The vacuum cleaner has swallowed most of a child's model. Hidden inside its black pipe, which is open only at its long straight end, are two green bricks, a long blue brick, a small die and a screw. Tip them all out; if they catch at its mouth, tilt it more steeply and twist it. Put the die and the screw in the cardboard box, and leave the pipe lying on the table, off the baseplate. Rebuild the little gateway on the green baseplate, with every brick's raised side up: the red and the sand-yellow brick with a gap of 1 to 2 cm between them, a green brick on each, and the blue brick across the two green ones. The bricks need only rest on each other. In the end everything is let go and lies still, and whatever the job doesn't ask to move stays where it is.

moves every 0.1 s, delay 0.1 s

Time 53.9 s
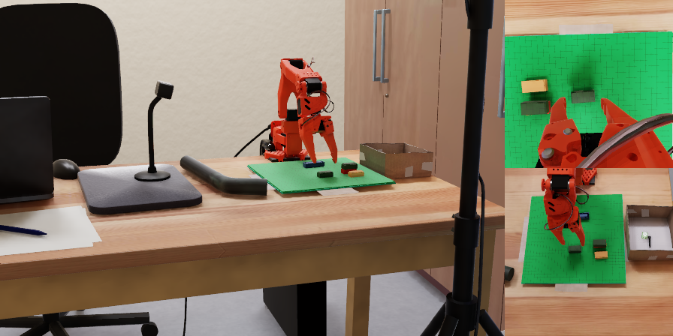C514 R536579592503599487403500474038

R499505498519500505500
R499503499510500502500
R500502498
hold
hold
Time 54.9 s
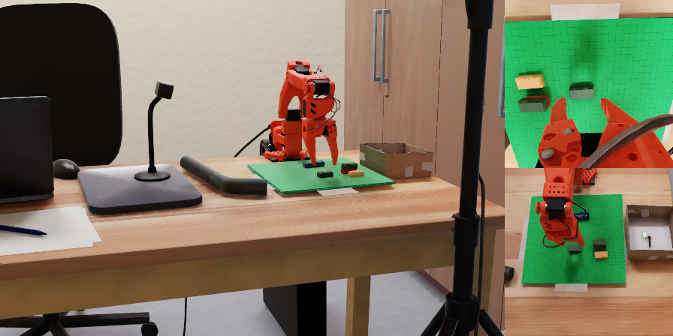C514 R536580592500600500404500474038

R500504500500499500500
R500508500500498500500
R501512500500496500500
R501515500500495500500
R501512501500496500500
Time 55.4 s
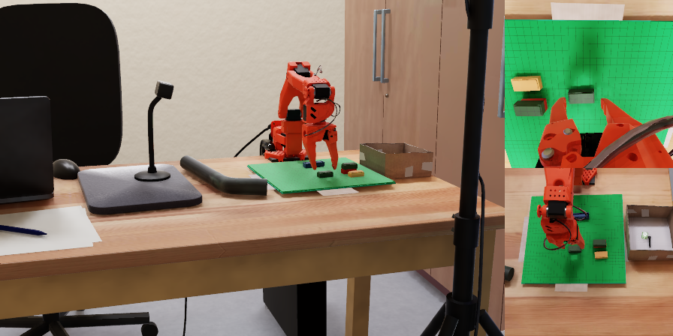C514 R536584591500600500405500469038

R501510501501497500500
R503506502
R504502502500497500500
R505501502499497500500
R506500501499497500500
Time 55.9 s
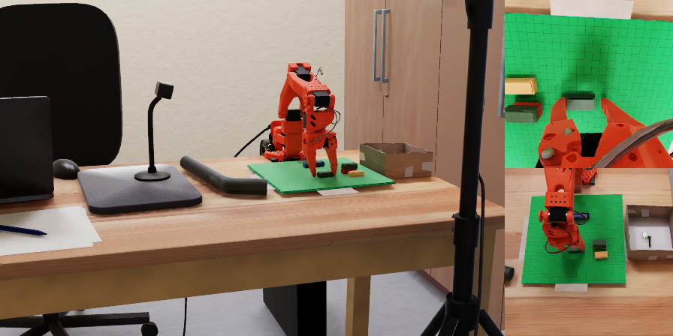C514 R536587592500600501406500466038

R505499501499498500486
R504499501499498500486
R503500500500499500491
R502500501500499500495
R502501501500499500495
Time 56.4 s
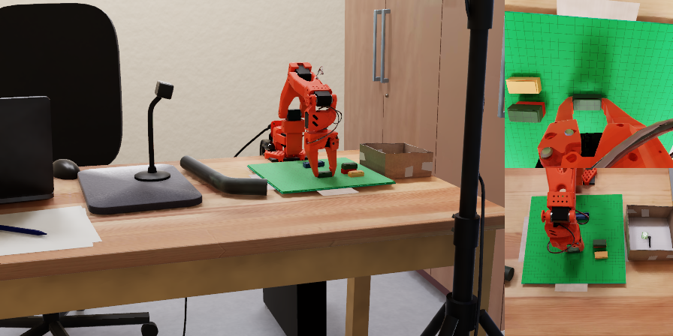C514 R537587592500600500406500465030

R502501501500499500495
R501500500500500500505
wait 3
R502488499499501500500
R504476498498502500500
R520478498497502499500
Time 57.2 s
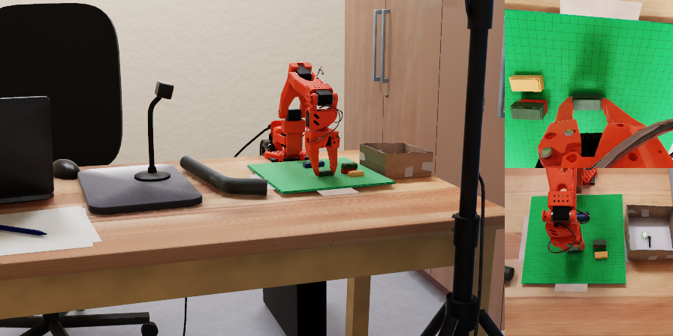C514 R538584592499600502407500464030

R534481498496503499500
R537490502
R535498504500502500500
R520506503
R506512500502500501500
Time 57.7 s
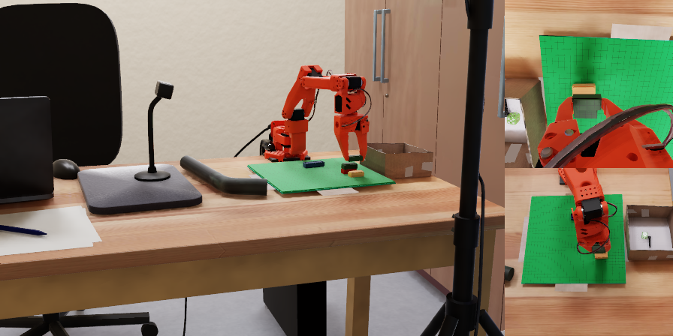C514 R555579593502600497406501467030

R500508499502501501500
R499503499
R500499498
R500499498
R500499498
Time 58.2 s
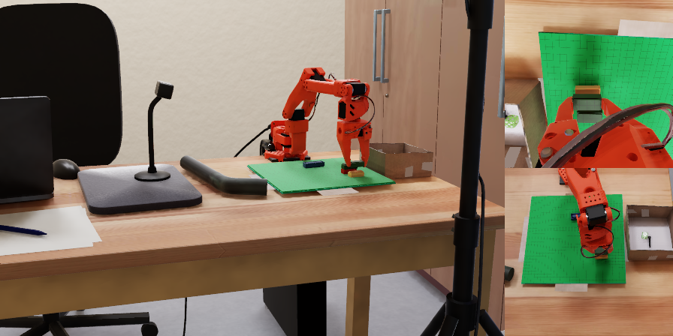C514 R555581593500600500406500467030

hold
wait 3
R497504499501500501500
R494507498
R496508500
R496508502
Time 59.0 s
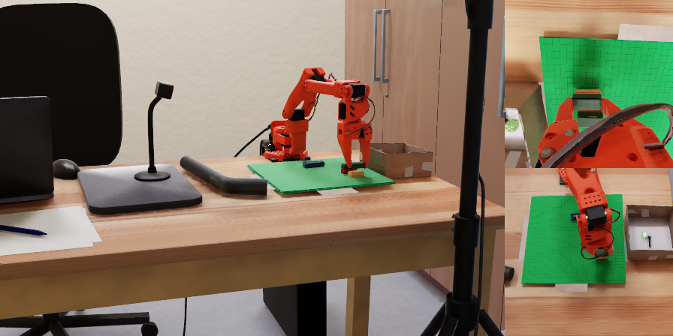C514 R555583593500600499405500468030

R498504501501499501514
R498502501
R497500500
R497500500501500500496
R497494500500500500495
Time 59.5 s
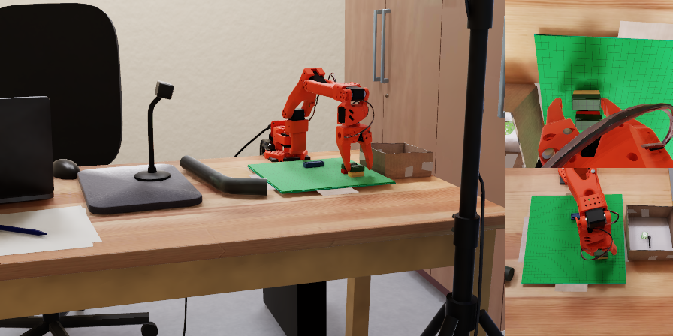C514 R554584593500600500405500467041

R497489500
R498492500
R498497500
R498499501
R498499501
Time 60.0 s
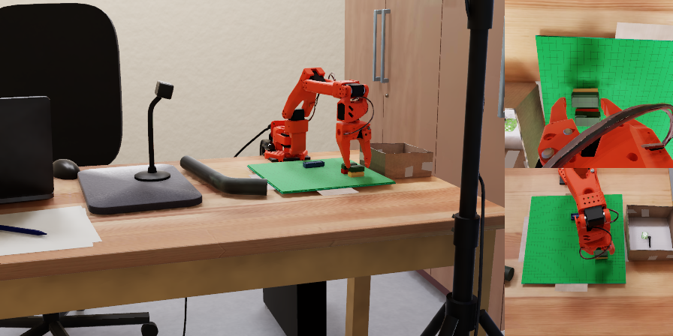C514 R554582592500600500405500467038

R498499500
R498499500
hold
hold
hold
R494492504
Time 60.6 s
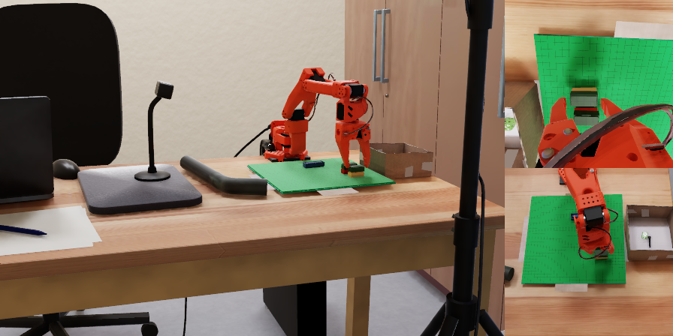C514 R554582593500600500406500467038

R487485509501500501500
R471491521508501503508
R459500531514500505508
R459504539517500505513
R463505543518501503509
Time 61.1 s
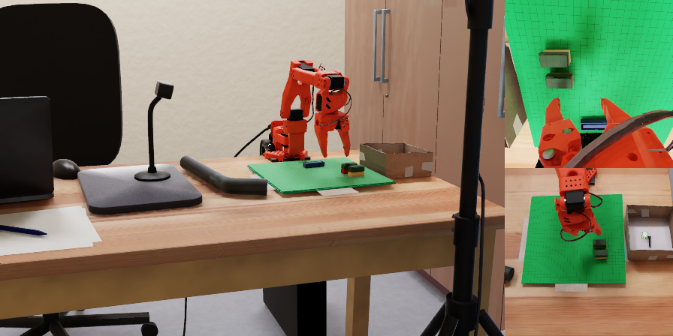C514 R536579606494598518406500467050

R474506533516501502508
R485507522514501501500
R493505512508501501500
R498502505503501501500
R500501502
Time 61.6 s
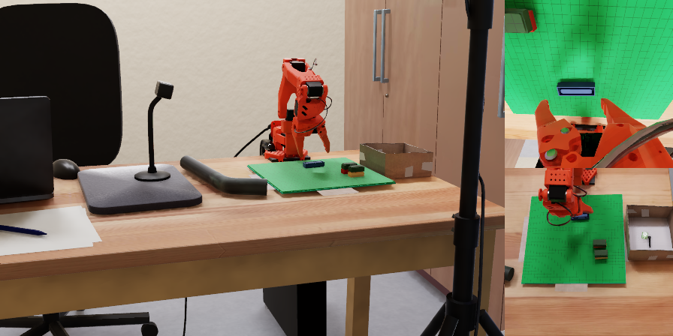C514 R530581614493594532405503468055

hold
hold
hold
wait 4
R500504500503499500500
R500507499506499501500
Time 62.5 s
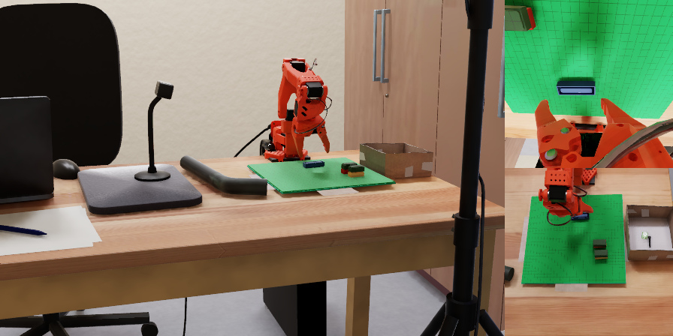C514 R530581614492593535405504468055

R500510499509500502500
R500512499510499502500
R500511500509499501500
R500509500507499501500
R501504500504498501500
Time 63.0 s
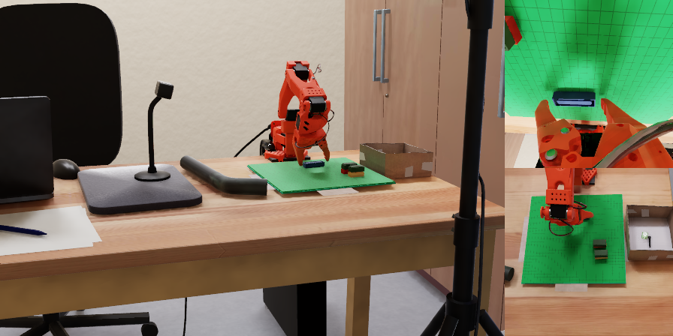C514 R530587614489587548405505468055

R503501501502497500500
R504500501500496500496
R505500501500495500500
R503500501500497500486
R501500501501498500488
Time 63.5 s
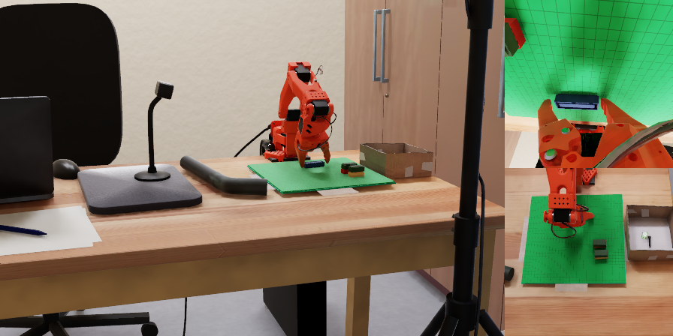C514 R531587615487587548406506465048

R501500500500499500492
R501500500500499500495
R501500500500499500495
R501500500500499500495
R500500500501499500505
R500500500
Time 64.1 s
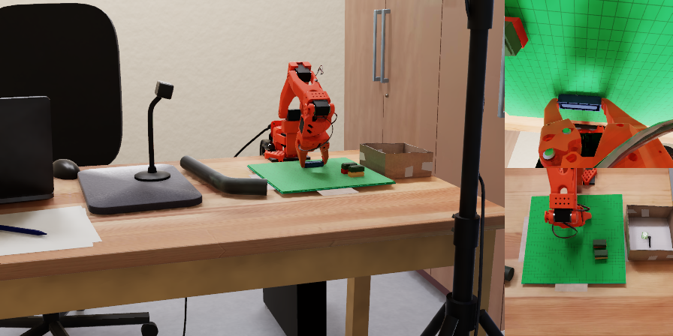C514 R531587615487587548407506465046

hold
hold
R501492497489501497500
R501485494479502495500
R500488487468505493500
R500494481461508491500
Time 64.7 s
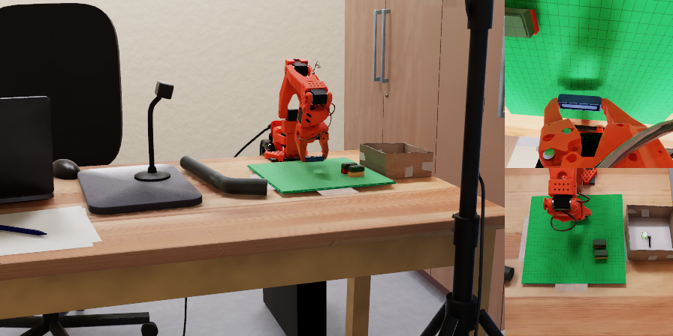C514 R532582611495598517407502464046

R499497479460509491500
R499498479460509490500
R499499479460508490500
R498500479460507490500
R497503480462507491500
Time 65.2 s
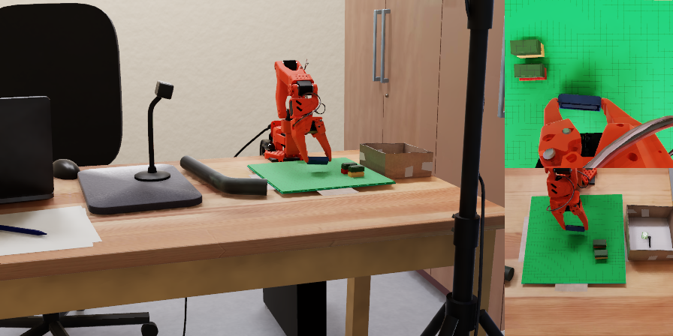C514 R533581600511586451403497475046

R496505481464507490500
R496509487471506492500
R496514493481505494500
R496513497491503497500
R497511499498502499500
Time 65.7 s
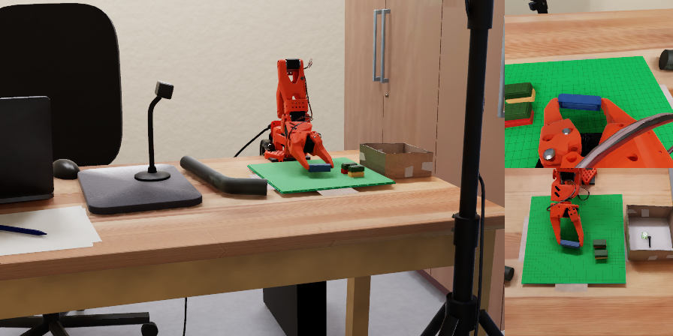C514 R533585592515550415402500482046

R498505498499502499514
R497502500
R496501500
R496499499499502499496
R496495501501502499495
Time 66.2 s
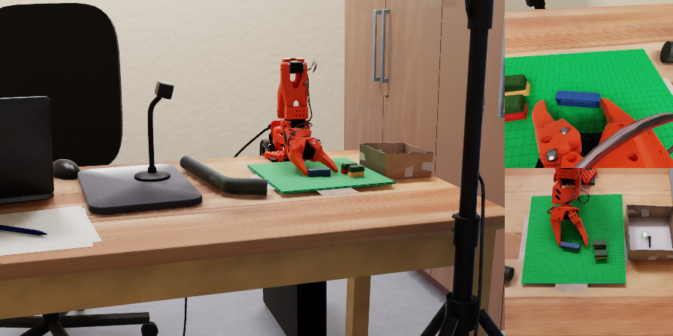C514 R532586592515551415401500483056

R497492502504502500500
R497493500
R497497500
R498500501
R498500501
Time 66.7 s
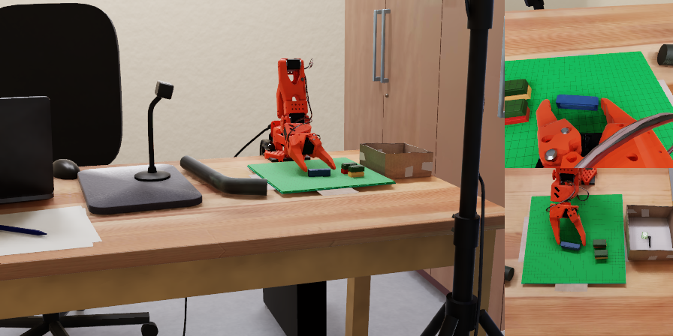C514 R532584593514553416401500483054

R497499500
R498499500
hold
hold
hold
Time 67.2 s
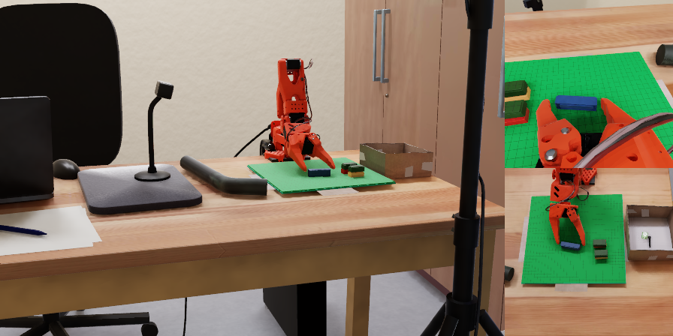C514 R532584593514552416401500484054

hold
hold
R499491499504500501500
R500483497508500502500
R500483495519499504500
R499492498533498507500
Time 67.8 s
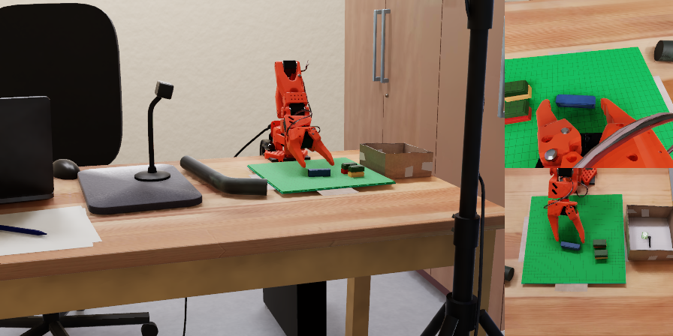C514 R531582594511570430401500485054

R499492497535499506500
R500496498537498506500
R500497497537498506500
R499498497537499505500
R499501497529499504500
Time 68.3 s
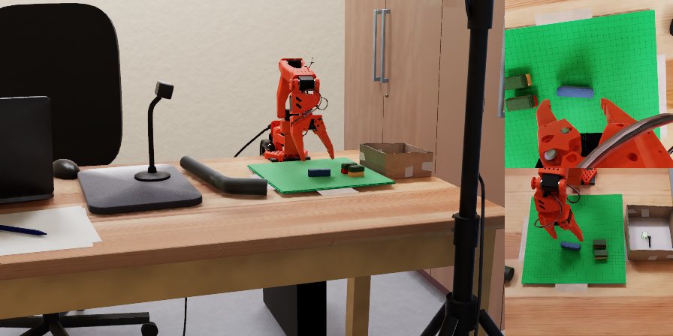C514 R530579594501600492401500484054

R500504497521498503500
R500504498511499501500
R500502498
hold
hold
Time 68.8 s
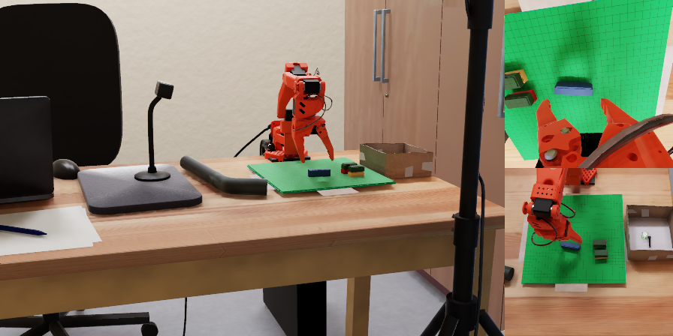C514 R530580593498599511401500484054

R504506497500502500500
R508512496500504501500
R506515499501503501500
R503516501502500501500
R502514502
R502511502
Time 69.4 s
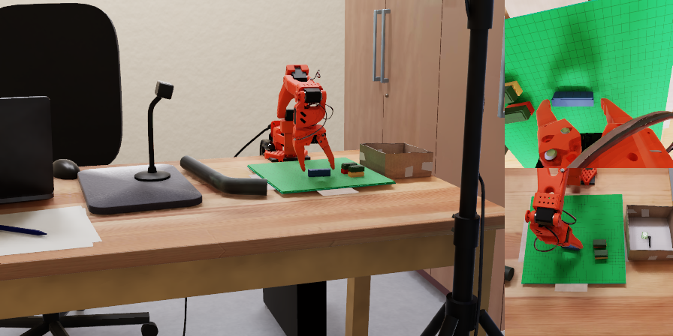C514 R531585593498599513401499489054

R503506500
R504503500500498500500
R506502500
R507501499499497500500
R505501499499498500486
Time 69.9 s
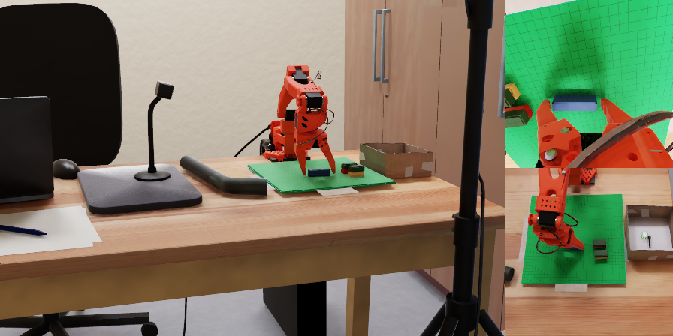C514 R532587593498599514401499487054

R503502500499498500486
R502502500499499500491
R503501499499499500495
R503501499499499500495
R502501500500499500495
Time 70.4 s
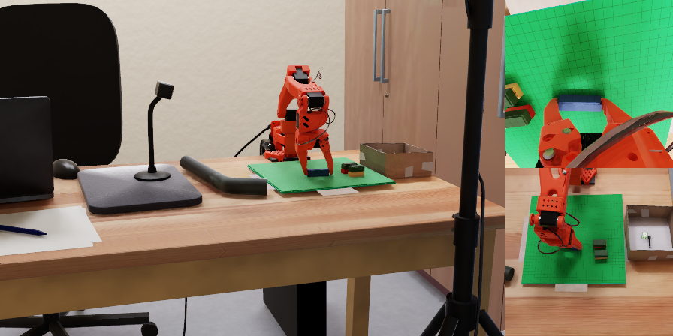C514 R532587593498599513401499487046

R501501499500499500505
hold
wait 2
R501491500496499499500
R501480499491499498500
R500482498475498495500
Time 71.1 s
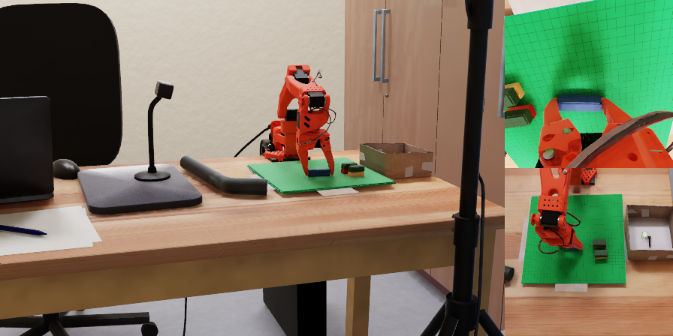C514 R533584593498600509401500486046

R500488496461497493500
R500495501460497493500
R499497501459498493500
R499498501460499493500
R500499501460499494500
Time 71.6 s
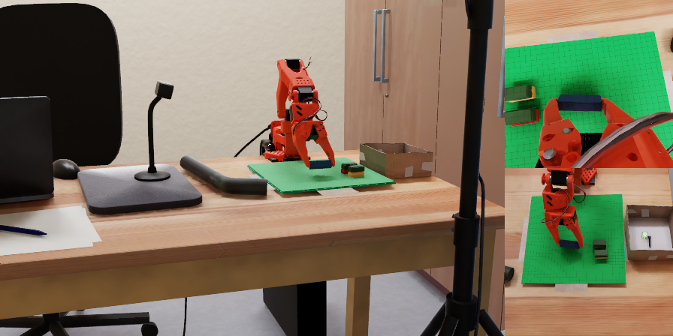C514 R533581591511578438402501483046

R499507503469499496500
R499513505480499497500
R499514503492500499500
R499510500498500500500
R500503498498500500514
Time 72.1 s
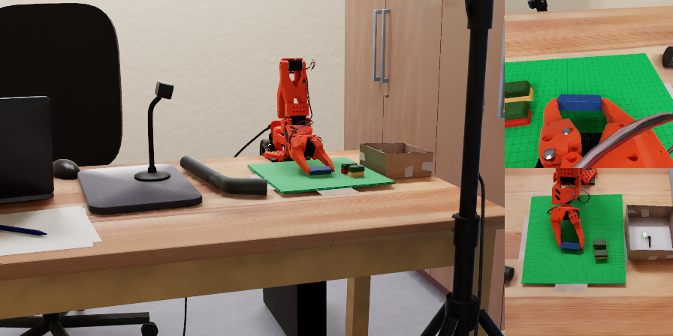C514 R533586592516551415402500482046

R500499498
R498498497
R496498497498502501495
R495494498499502501495
R496490500500502501500
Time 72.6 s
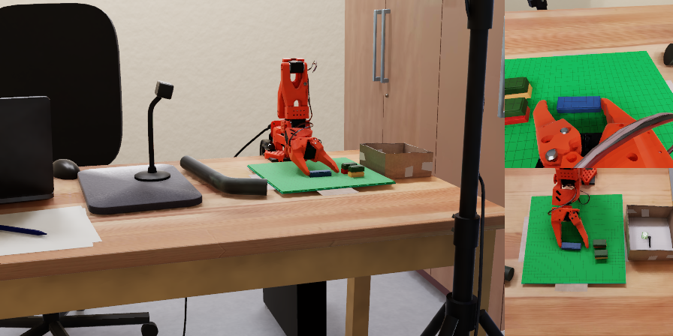C514 R533586592516551415402500481054

R498491499
R498497500
R498499499
R498499499
R498499499
R498498499
R498499499
R498499499
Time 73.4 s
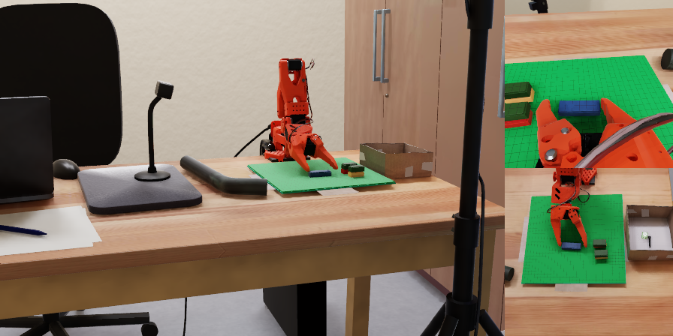C514 R533584592516550415402500482054

hold
hold
hold
hold
R499490499506500501500
R499482498513501502500
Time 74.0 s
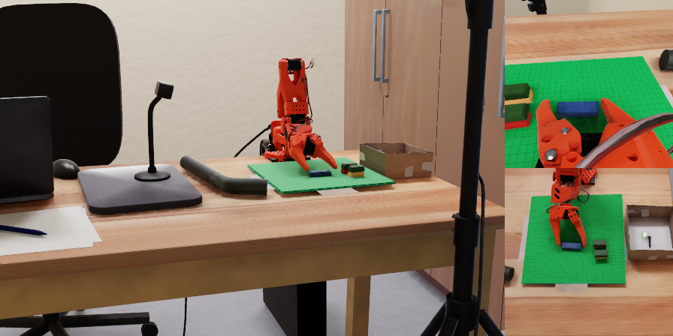C514 R532584593514558420402499482054

R499482496524500504500
R498494499542500508500
R498496500547500508500
R498498500547500507500
R499502499535500505500
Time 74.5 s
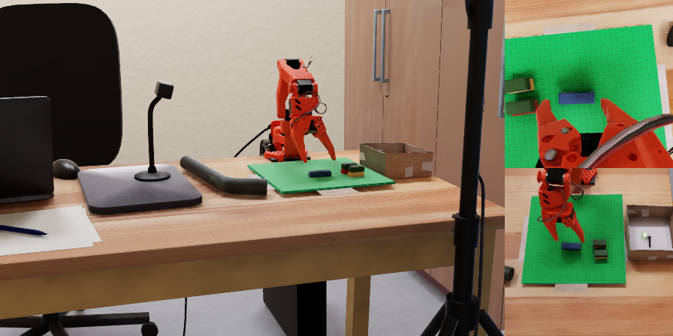C514 R531579593503597478402499482054

R500506498525500504500
R499504499513500502500
R500502499
hold
hold
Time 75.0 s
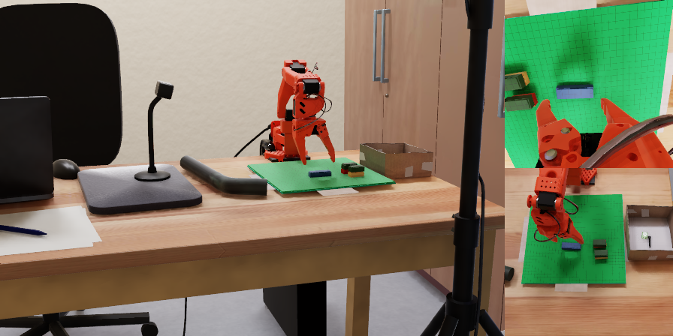C514 R531581593500600499402500481054

R502507499501497500500
R505513498501494500500
R504515500501495500500
R502514500
R501512501
R501510501
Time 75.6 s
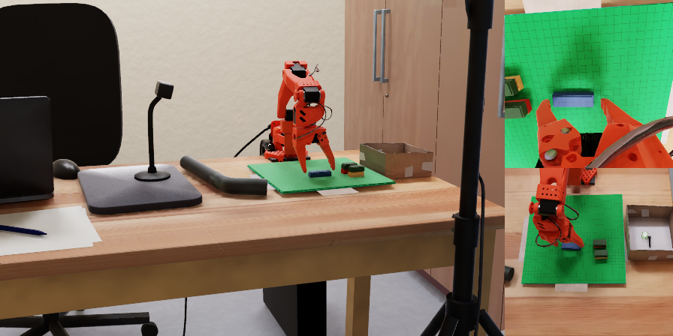C514 R531586592500600500403500478054

R503506501
R504503502500498500500
R506502501500497500500
R506501501500497500500
R504501500499498500486
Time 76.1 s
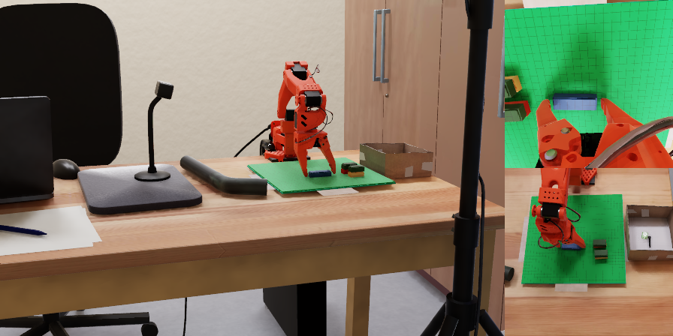C514 R532587593500600501403500476052

R503501500499498500486
R503501500500499500491
R502502500500499500495
R502501500500499500495
R502501500500499500495
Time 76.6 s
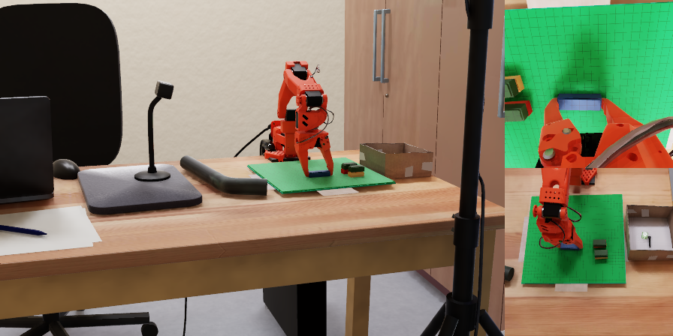C514 R532587593500600500403500475046

R502501500500499500505
hold
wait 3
R501489499499505500500
R503477499498509500500
R511477500498524500500
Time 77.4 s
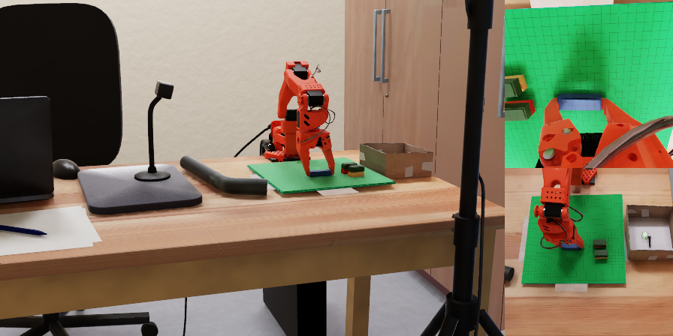C514 R533585594500600502402500479046

R519481500498537500500
R521487502499539500500
R520489503498539500500
R520492505499539501500
R520493506500539501500
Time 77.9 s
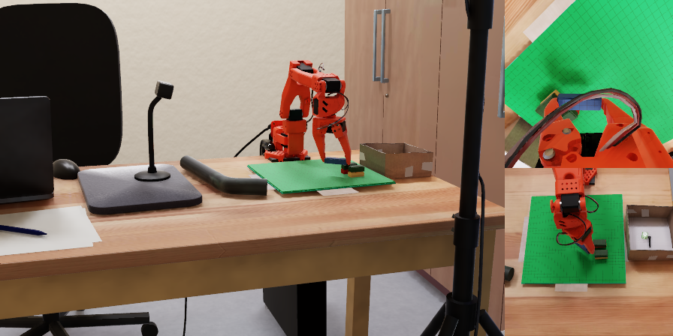C514 R545579595500600500419500558046

R520494507500539501500
R519495508499539501500
R513502507500527501500
R508507504500516501500
R503505502500508500500
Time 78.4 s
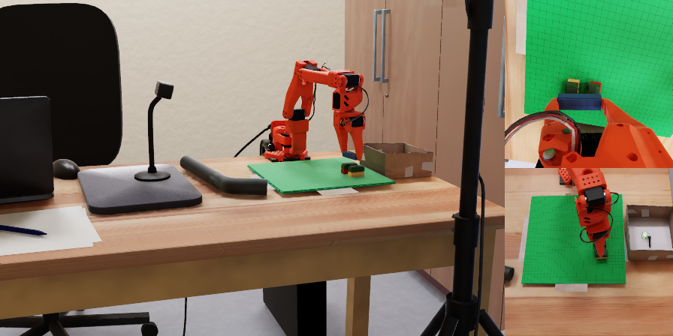C514 R552578598500600500457500590046

hold
hold
hold
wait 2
R500501500
R500504500499502500500
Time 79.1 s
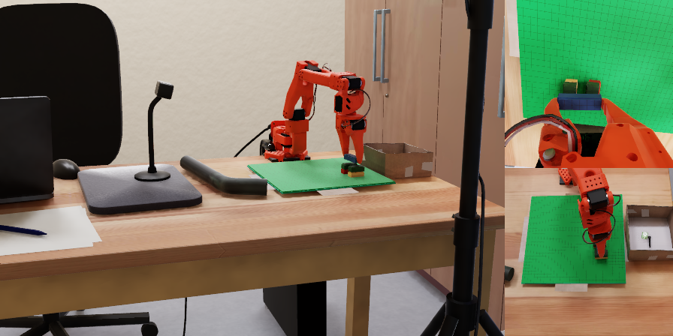C514 R552580598500600501458499591046

R500506500
R500506501
R500503501500500500514
hold
R500498501
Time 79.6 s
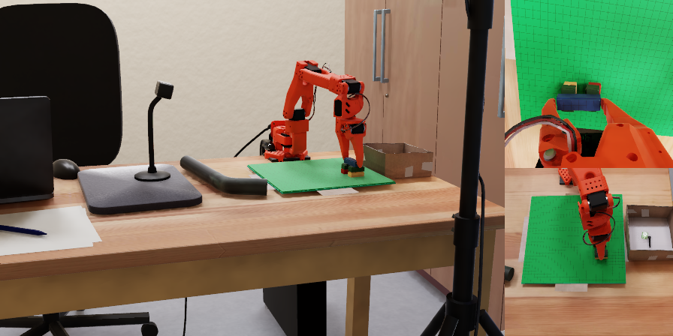C514 R552581599500600501459499591056

R500496500499500499496
R500492500
R500488501
R500491501
R501495499
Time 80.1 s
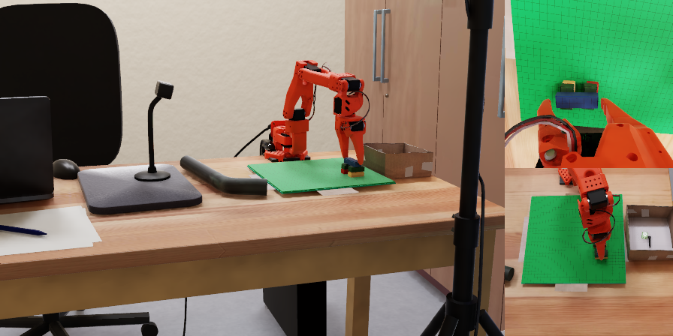C514 R552579599500600500459500591053

R500497499
R500497500
R500498500
R500498500
hold
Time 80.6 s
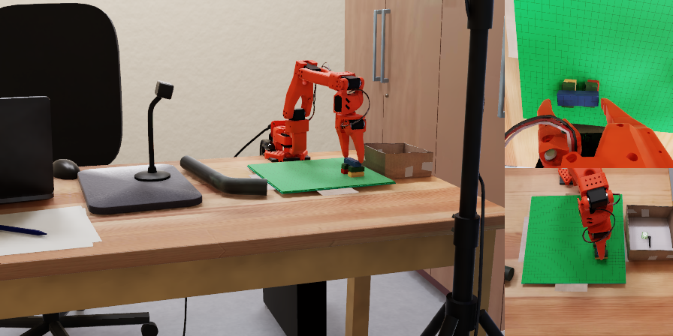C514 R552579599500600500459500591053

hold
R497489499498502499500
R494480497496503497500
R478483497488511493500
R461491499482519491500
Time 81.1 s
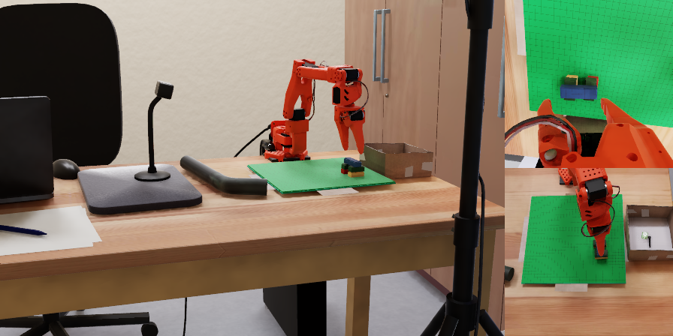C514 R547572599507599488468514594053

R453498506480523491500
R453500510478524493500
R461501512481520495500
R470502512485517497500
R484502506492509499500
